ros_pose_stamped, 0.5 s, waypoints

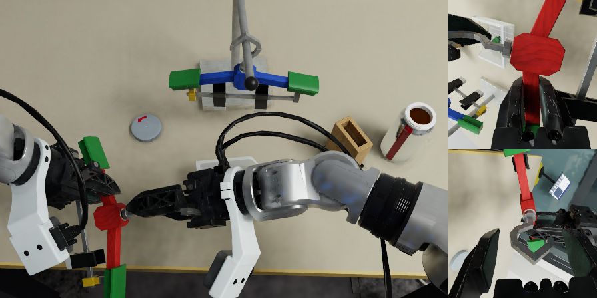R 255 85 157, 1 89 -45, -24 44 87, 61. L 284 145 137, 6 -53 -84, -22 82 -53, 14. Camera 68 -2 670, 46 0 -89, 0 -100 0
right_pose: {position: {x: 0.2549, y: 0.0849, z: 0.1571}, orientation: {x: -0.101, y: 0.845, z: 0.521, w: 0.066}}
right_gripper: {position: 0.0615}
left_pose: {position: {x: 0.2838, y: 0.1450, z: 0.1368}, orientation: {x: 0.114, y: -0.953, z: 0.279, w: 0.001}}
left_gripper: {position: 0.0140}

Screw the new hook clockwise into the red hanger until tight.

right_pose: {position: {x: 0.2555, y: 0.0827, z: 0.1546}, orientation: {x: -0.546, y: 0.657, z: 0.394, w: 0.340}}
right_gripper: {position: 0.0623}
left_pose: {position: {x: 0.2839, y: 0.1448, z: 0.1370}, orientation: {x: 0.114, y: -0.953, z: 0.279, w: 0.001}}
left_gripper: {position: 0.0000}
